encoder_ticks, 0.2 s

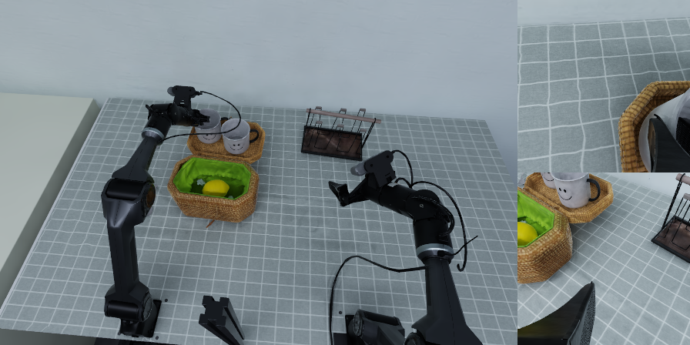R joints -9 67 -57 46 50 -64, 321 -223 271, 67 46 -58, 56 -83 0, 99. L joints -2 126 -116 -10 43 6, 599 244 152, 64 -14 -75, -12 -99 8, 12. Camera -96 -22 911, 54 4 -84, 8 -100 1
1943,2815,1401,2570,2620,1323,99,2020,3481,726,1940,2537,2119,12

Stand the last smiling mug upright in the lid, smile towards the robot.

1943,2815,1401,2570,2620,1323,100,2019,3479,736,1936,2530,2122,0
